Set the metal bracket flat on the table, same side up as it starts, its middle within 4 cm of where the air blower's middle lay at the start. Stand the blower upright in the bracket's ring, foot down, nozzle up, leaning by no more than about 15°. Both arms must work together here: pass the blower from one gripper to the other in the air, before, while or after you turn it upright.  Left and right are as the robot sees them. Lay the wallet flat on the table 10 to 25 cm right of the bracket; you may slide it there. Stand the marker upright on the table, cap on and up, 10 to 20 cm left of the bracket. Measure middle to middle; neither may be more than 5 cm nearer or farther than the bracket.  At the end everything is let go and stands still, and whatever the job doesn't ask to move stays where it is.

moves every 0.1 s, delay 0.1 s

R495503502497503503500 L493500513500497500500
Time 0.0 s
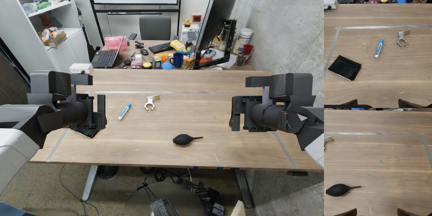C546 R565605328499568573600501501073 L444602330503566575600501496074

R490505504494506506500 L485500526500494500500
R486508506491508509500 L479501538499491500500
R487515503488508509500 L480508535498491499500
R488525498485509509500 L478516534496491499500
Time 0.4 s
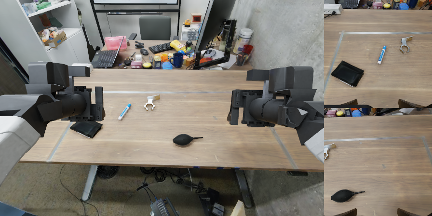C546 R563601331497566575600506498073 L441599338500564577600501499074

R489528495483510509500 L476518533495490499500
R487526495483511509500 L472518538495489499500
R489523495485510508500 L476517532496490499500
R489522495485510508500 L475521529495490499500
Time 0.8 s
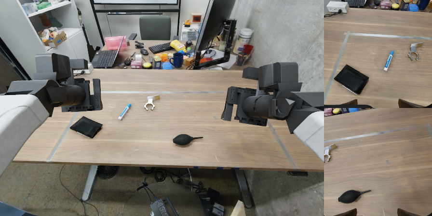C546 R559604333496571570598515490073 L435601348495566575600500506074

R489523495484511508500 L473523529495489499500
R487524496483512508500 L469526534495489499500
R489524495484510507500 L474526526495490500500
R488524493484511507500 L473530524494490500500
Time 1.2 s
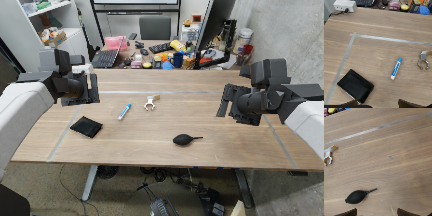C546 R555605335495576565596522481073 L428604358490567573599499514074

R488524494483512507500 L472531524495490499500
R485525495483513507500 L468532529495489499500
R489523494485511505500 L473530520495491499500
R490525493484512505500 L473533518494491499500
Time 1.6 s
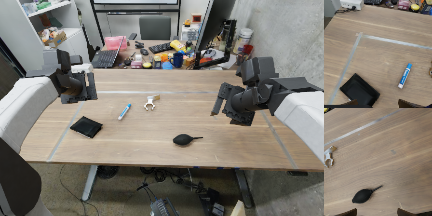C546 R551607337495579561592527472073 L422609365486569571598499520074

R490524493484513505500 L472535519495491499500
R487525496483514506500 L467537524495490499500
R490523494485511504500 L473536516495491499500
R490524493484512504500 L472539514494491499500
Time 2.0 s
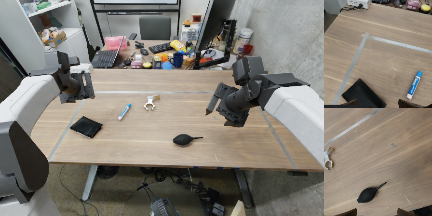C546 R547610338495584555586531461073 L414615373482570569596499526074

R489525493484513504500 L472540513494491499500
R486526495483515504500 L467542519495490499500
R490525493484512503500 L472539512495491499500
R490525493484513502500 L472543509494491498500
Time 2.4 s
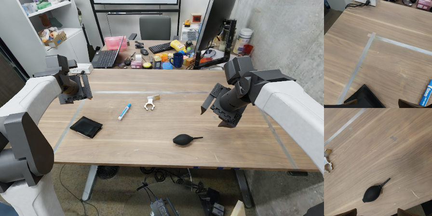C546 R543612340495587549580533450073 L407622379478571567595499532074

R491525493483514502500 L472545508494491498500
R487526494483515503500 L468548512494490498500
R490525492485512501500 L474543507494492498500
R490527491484514501500 L475548503493492498500
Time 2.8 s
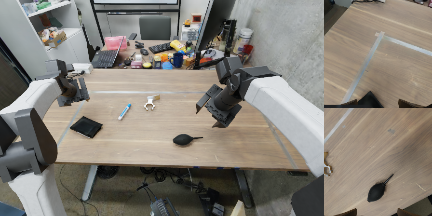C546 R539615342495590543572533439073 L399630383475573564593499538074

R489527492483516501500 L476551501492493498500
R489527494483516501500 L476550503493493498500
R486532494481519501500 L482543500493494498500
R484536493479521500500 L488534496494495498500
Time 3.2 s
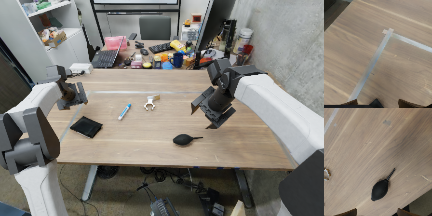C546 R534618343496593536563530428073 L393639385474575561591499541074

R482538493479524499500 L493524495495496499500
R481540491478525498500 L496519496496496499500
R482540489478527497500 L496520496496496499500
R484539489479527497500 L496520496496497499500
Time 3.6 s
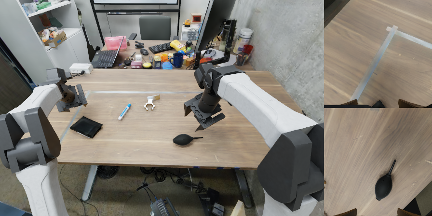C546 R527625345499597524547522414073 L392641385473576559590499543074

R492532488483521496500 L497520496496497499500
R496532487484519495500 L497517496496498499500
R499530488485517495500 L498511497497499500500
R499531490486515495500 L498503498
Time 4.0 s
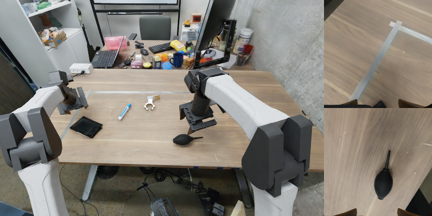C546 R522631346502599514529513405073 L391646384472578556589500545074

R501532489488511495500 L499497499
R502530488489508495500 L500497499
R503528488491505495500 L500498498
R504530488491504495500 L501499498
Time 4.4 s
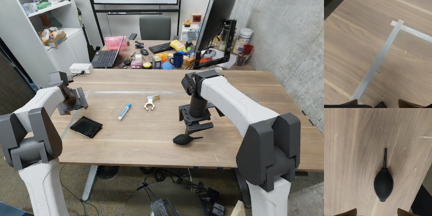C546 R521634347503599510520510403073 L391646385472578556589500545074

R505533487491503495500 L501499498
R505535488491503496500 L501499498
R504533490492502496500 L501499498
R503528492493502496500 L501499498
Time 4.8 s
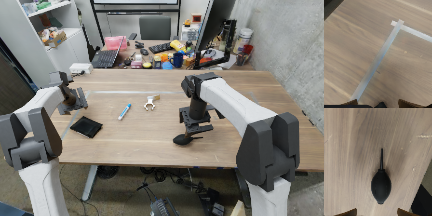C546 R522636345504600508518507402073 L391646385472578556589500545074

R503526493494502497500 L501499498
R503526492493501496500 L501499498
R503525491493501496500
R503524491493501496500
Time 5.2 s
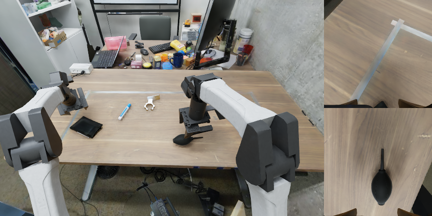C546 R522637346504600509518508402073 L391646384472578556589500545074

R503522491493501497500
R502515493495501498500
R501506497
hold
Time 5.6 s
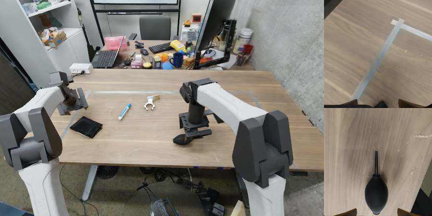C546 R522643344507600502517501401073 L391647384472578555589500545074

R500498500
R500498499
R500498499
R500498499
R500498500
R500498500
R500498500
R500498500
R500498500
R500498500
R500498500 L500498500
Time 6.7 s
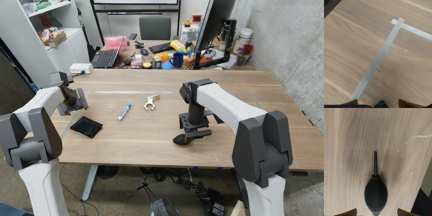C546 R522643344507600502516501401073 L391647384472578555589500545074

R500498500 L500498501
L500498501
L500498501
L500498501
L500498501
R503510502 L500498501
R506523504 L500498501
R505532504 L500498501
R502536506 L500498501
R501533509503499501500 L500498501
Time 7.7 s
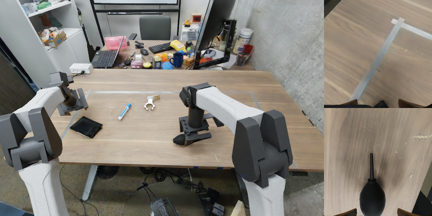C546 R523647342508600500516499401073 L391647384472579555589500545074

R501532511503499501500 L500498501
R501526509 L500498501
R501520508 L500498501
R502515507 L500498501
